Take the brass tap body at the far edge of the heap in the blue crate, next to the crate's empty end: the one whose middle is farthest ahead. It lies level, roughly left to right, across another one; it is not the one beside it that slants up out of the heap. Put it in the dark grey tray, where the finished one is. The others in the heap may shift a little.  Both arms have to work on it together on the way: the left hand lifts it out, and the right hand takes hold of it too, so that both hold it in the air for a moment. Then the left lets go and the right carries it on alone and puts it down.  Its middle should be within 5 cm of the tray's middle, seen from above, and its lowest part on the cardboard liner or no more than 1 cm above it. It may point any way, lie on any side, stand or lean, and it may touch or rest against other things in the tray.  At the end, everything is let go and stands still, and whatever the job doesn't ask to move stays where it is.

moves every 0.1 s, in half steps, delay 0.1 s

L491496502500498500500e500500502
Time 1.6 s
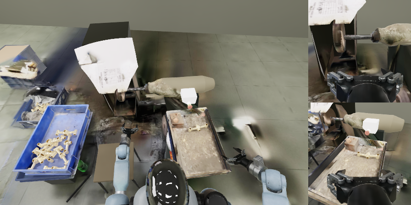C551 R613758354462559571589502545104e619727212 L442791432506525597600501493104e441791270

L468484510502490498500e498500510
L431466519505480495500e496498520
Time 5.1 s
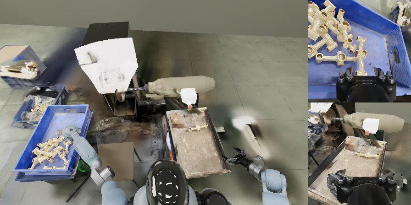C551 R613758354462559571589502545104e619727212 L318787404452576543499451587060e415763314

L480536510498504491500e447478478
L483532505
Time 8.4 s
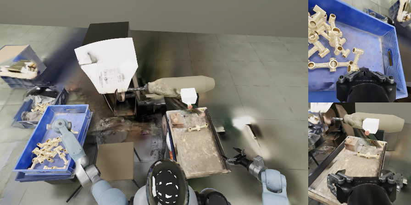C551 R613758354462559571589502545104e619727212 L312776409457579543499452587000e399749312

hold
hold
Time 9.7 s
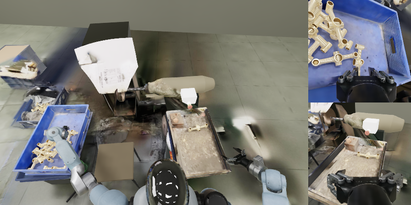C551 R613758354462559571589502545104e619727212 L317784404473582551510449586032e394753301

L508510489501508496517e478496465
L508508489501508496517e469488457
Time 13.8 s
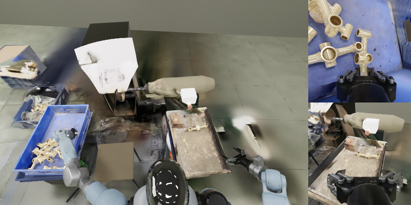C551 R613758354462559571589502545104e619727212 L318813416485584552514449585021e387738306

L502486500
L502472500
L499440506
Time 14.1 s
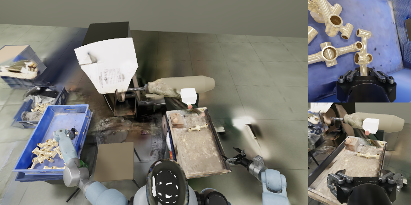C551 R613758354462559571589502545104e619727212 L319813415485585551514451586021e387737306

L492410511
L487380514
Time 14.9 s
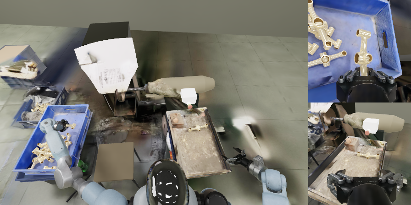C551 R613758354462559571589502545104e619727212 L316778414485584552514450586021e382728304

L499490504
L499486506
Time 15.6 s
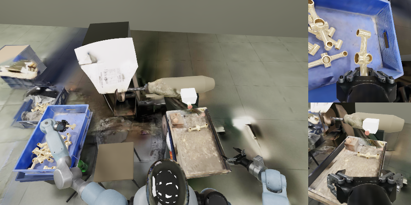C551 R613758354462559571589502545104e619727212 L316778414485585551515451586021e381727303

L524480535501508515490e503506505
L543480553502516521490e507512505
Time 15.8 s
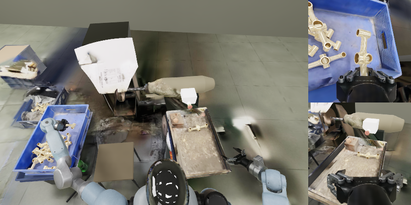C551 R613758354462559571589502545104e619727212 L317776415483584552517451585021e382728303

L564478569503522527490e509516506
L585474579504526531490e509520504
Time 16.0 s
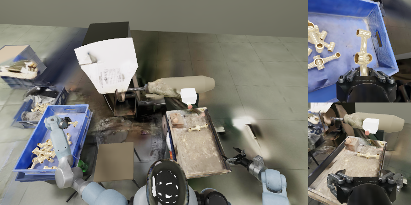C551 R613758354462559571589502545104e619727212 L321774421479582553526452584021e382729304

L613470591507532536490e511522504
L644468599511538537490e511526504
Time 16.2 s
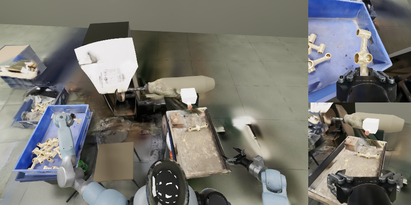C551 R613758354462559571589502545104e619727212 L329771429474578557540455580021e383731304

L677470597513542537490e513528505
L711472591515548538490e515530505
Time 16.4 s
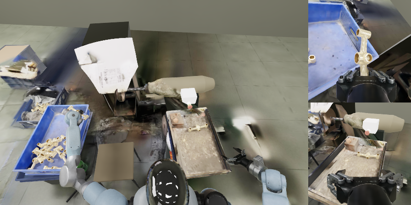C551 R613758354462559571589502545104e619727212 L343768439472572563556459572021e384733305

L746474578520554534490e516532503
L778476560523558531490e516534501
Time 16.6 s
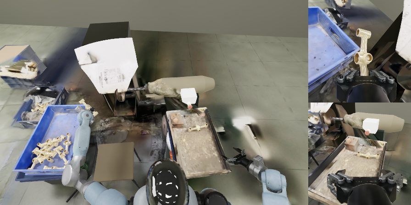C551 R613758354462559571589502545104e619727212 L358766446473567569568463563021e385735305

L802476530526560525490e518534501
L824474499527564519490e518534499
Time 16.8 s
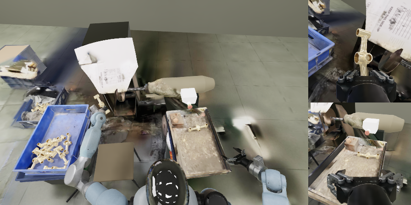C551 R613758354462559571589502545104e619727212 L393763453483556581586468540021e387740305

L831472462528564515490e518532499
L700480465517538507490e511520498
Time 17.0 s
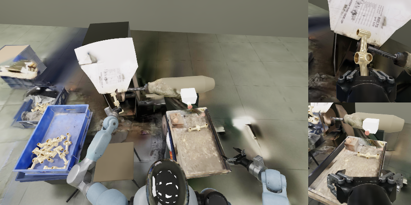C551 R613758354462559571589502545104e619727212 L425761452499548588594472517021e389743305

L696476442518538501490e511520496
L731458412526548503490e510524492
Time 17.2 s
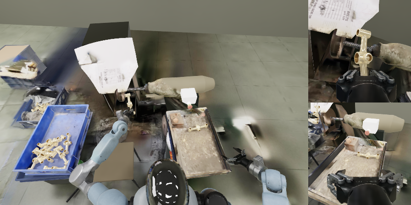C551 R613758354462559571589502545104e619727212 L447759448510542590596473502021e391745305

L696472424517540497490e511518498
L679466408517538495490e511518498
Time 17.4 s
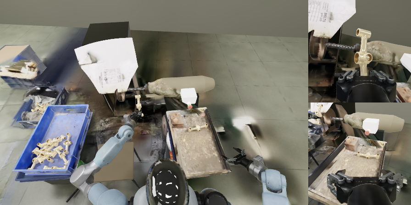C551 R613758354462559571589502545104e619727212 L470756439526536590595474483021e391747304

L686446381523540494490e509520494
L738436330523554488490e517526495
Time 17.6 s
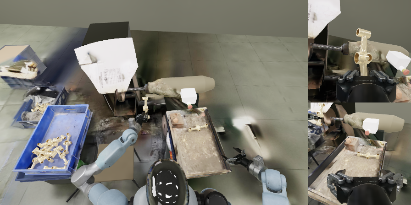C551 R613758354462559571589502545104e619727212 L485753431536530589592476471021e392749304

L700432331521548488490e515526495
L647434351519540487490e511520494
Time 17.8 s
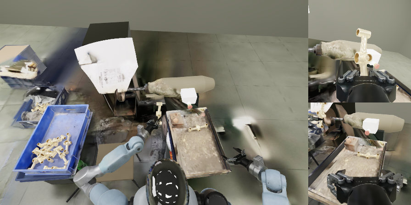C551 R613758354462559571589502545104e619727212 L509747413553522582584475452021e394751304

L612440373517532487490e509516494
L576454403512522490490e507512495
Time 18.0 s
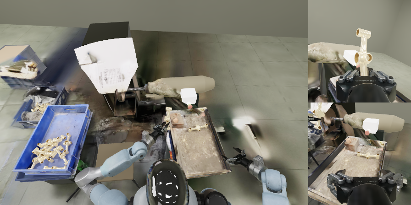C551 R613758354462559571589502545104e619727212 L522742399564515575576475440021e395753303

L544470441505512493490e506508499
L517482477503504494490e504504501
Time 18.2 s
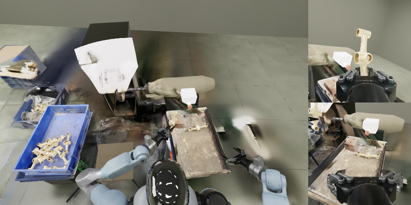C551 R613758354462559571589502545104e619727212 L529738390570511571571475434021e395754303

L505488497
L502492500
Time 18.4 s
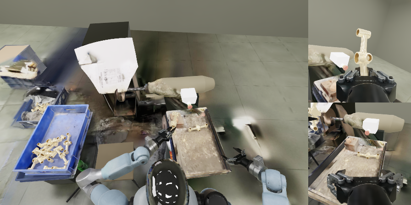C551 R613758354462559571589502545104e619727212 L530737389570510570570475433021e395754303

L500492500
L500490500
L500490500
L500490500
L500490500
L500492500
L500492502
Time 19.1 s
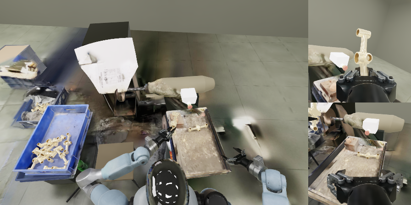C551 R613758354462559571589502545104e619727212 L530737389571510570570475433021e395754303

L500496502
L500496502
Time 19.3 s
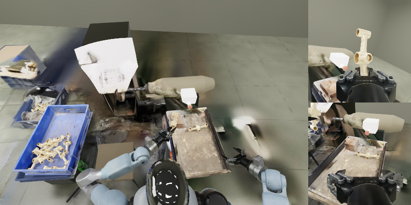C551 R613758354462559571589502545104e619727212 L530737389570509570570475433021e395754303

R488496510502498502500e505502507 L500496502
R455484534509488508500e522506525 L500496502
R408466564515478517500e543510553 L500496502
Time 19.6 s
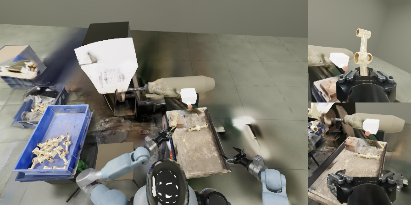C551 R611757355460557572588502547104e621727214 L530737389570509570570475433021e395754303

R368448583520470524500e560512579
R341432587523464531500e570508601
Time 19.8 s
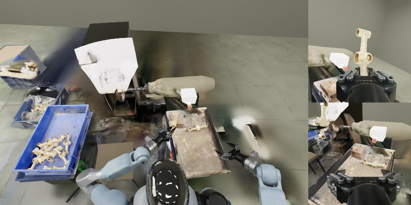C551 R600752363450550571583506555104e626728220 L530737389570509570570475433021e395754303

R321418582522462535500e574496622
R317414571516464536500e572482636
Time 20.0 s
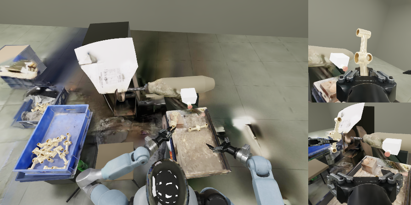C551 R582744372435537567574510566104e633728231 L530737389570509570570475433021e396754303

R318414557510466534500e565464647
R332424545504470531500e553446649
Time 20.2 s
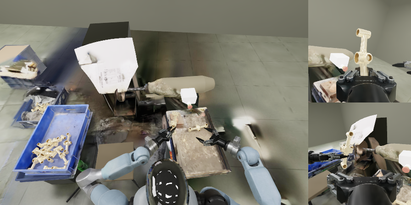C551 R563735379423523560563516576104e640726245 L530737389570509570570475433021e396754303

R354440537495478526500e540428642
R383460537488486518500e524416627
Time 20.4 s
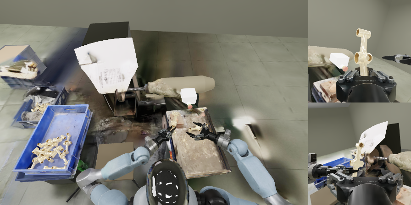C551 R546727383416514552554523581104e645720260 L530737389570509570570475433021e396754303

R408476535488492512500e511410610
R434492536486500508500e501412590
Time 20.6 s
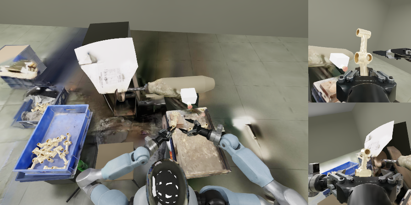C551 R534722387413510547548530582104e647711273 L530737389570509570570475433021e396754303

R457506532485504501500e493424566
R475514526488506500500e491440547
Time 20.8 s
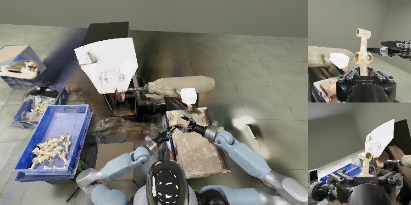C551 R528722390413510547548535580104e647702281 L530737389570509570570475433021e396754303

R492504521494504499500e493460525
R497502507e498484510
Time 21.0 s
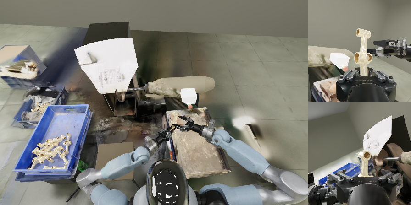C551 R526723393413512549549538578104e647697285 L530737389570509570570475433021e396754303

hold
hold
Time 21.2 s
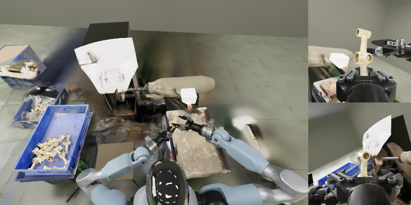C551 R526723393414513549550538578104e647696286 L530737389570509570570475433021e396754303

hold
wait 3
R502500500500502500460
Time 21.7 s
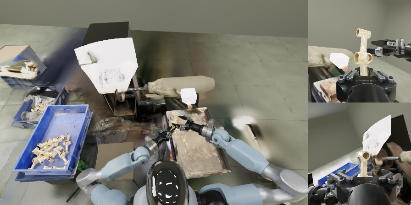C551 R526723393414513549550539578104e647696286 L530737389570509570570475433021e396754303

R502500500500502500460
R498498500500500500460
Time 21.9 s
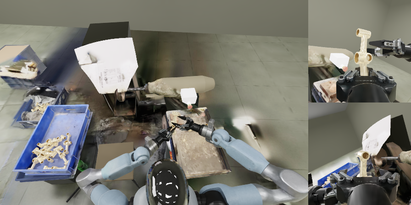C551 R526723394414513549550539577084e647696286 L530737389570509570570475433021e396754303

R498498498502498500460
R498498498502500500460
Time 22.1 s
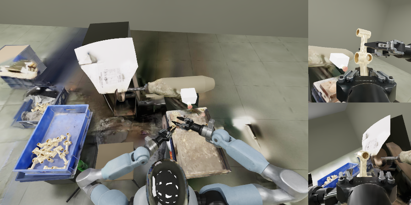C551 R526723393414513549550539578056e647696286 L530737389570509570570475433021e396754303

R502500500500500500460
R500500500500500500466
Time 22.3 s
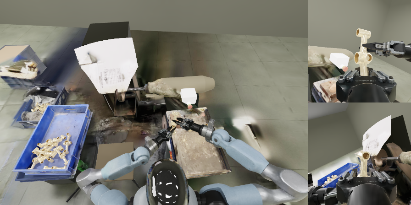C551 R526723393414513549550538578028e647696286 L530737389570509570570475433021e396754303

R500500500500500500479
R498500498500500500481
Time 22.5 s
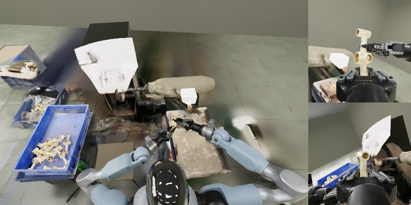C551 R526723394414513549550538578020e647696286 L530736389570509570570475433021e396754303

R498500498500500500481
R498500498500500500481
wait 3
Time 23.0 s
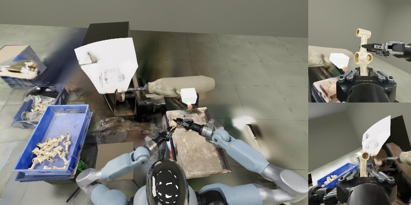C551 R526723394414513549550538578020e647696286 L530737389570509570570475433021e396754303

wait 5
L500500500500500500535
L500500500500500500535
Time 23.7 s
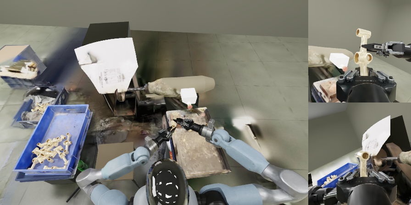C551 R526723393414513549550538578020e647696286 L530736389570508571570475433023e396754303

L500504498500502502530
R501494504 L502506498500502502511
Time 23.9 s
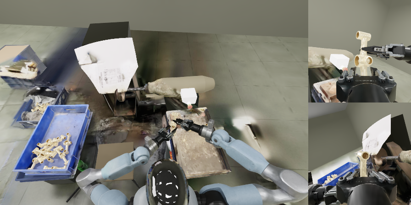C551 R526724393414513549550538578020e647696286 L530735389570508571570475433049e396754303

R501494504 L500508500
R501496504 L500510500
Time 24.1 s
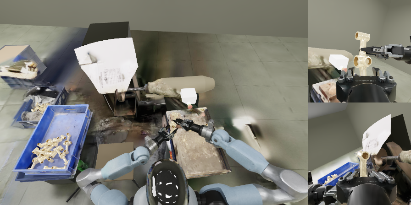C551 R526724393414513549550539578020e647696286 L530735389571507570569475433055e396754303

R502496502 L500510500
R502496502 L500510500
R502496502 L472486476498500502528
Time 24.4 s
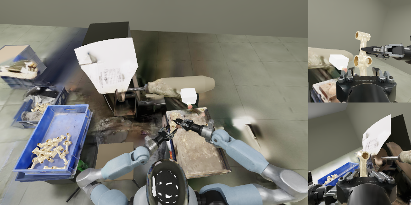C551 R526724393414513549550538578020e647696286 L530735389571508570570475433055e396754303

R502496502 L442458454498500502528
R502496502 L429436444502500500520
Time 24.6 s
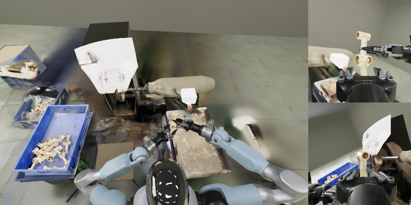C551 R526724393414513549550538578020e647696286 L526734386571509570570475433070e392752300

R502496502 L432436442502500500505
R502496502 L462462464
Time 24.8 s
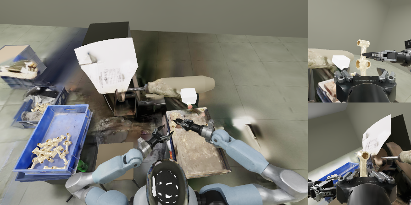C551 R526723393414513549550538578020e647696286 L519728381570509570570475433082e386746294

R502498502 L488484488
hold
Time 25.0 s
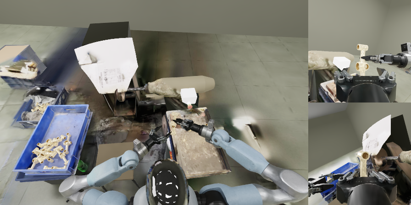C551 R526723393414513549550538578020e647696286 L516724378570509570570475433082e382743291

hold
hold
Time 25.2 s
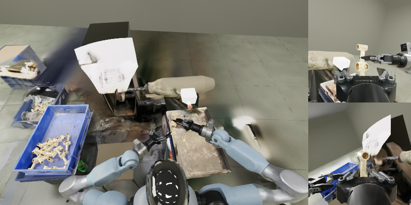C551 R526723393414513549550538578020e647696286 L516724378571509570570475433082e382743291

R500518502500498492490e498490508
R500574502495494473490e491468527
R504650499490488447490e482442553
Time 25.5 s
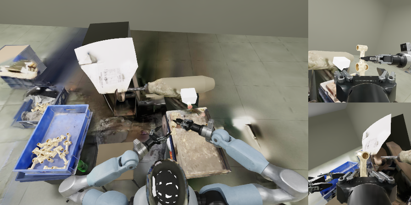C551 R526726393414517548551536578020e646694288 L516724378571509570570475433082e382743291

R525714497488484424490e466424579
R558746493489478410490e450416602
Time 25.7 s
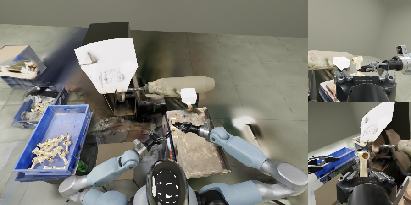C551 R527743393418538543554526580020e644688294 L516724378571509570570475433082e382743290

R595750492491474400490e431420617
R625730498493470397490e415432624
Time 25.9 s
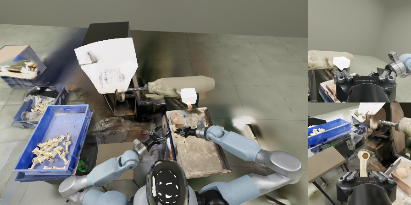C551 R533769392432565534552510585020e638679305 L516724378571509570570475433082e382743290

R637690508499466400490e403448624
R634646524505466409490e399464613
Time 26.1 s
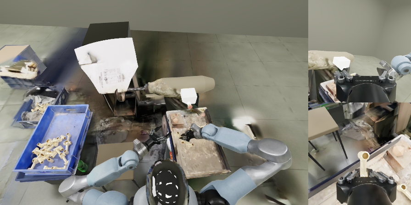C551 R546790392457586526542494591020e629672317 L516724378571509570570475433082e382743290

R614602534506468424490e404480596
R583566532507472442490e423492571
